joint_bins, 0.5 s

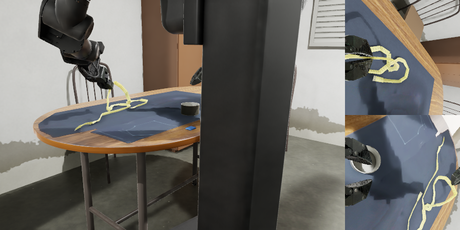R joints 29 -40 -11 -110 1 18 58, 310 -307 142, 31 55 -78, 87 -48 0, 32. L joints -23 21 -39 -77 16 22 -20, 549 17 119, 55 -61 -56, -75 -66 -2, 3. Camera -678 561 329, 77 -58 -25, -60 -80 0

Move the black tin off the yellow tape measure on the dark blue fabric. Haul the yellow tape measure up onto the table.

128 128 128 128 128 128 128 91 135 113 133 199 123 57 131 0
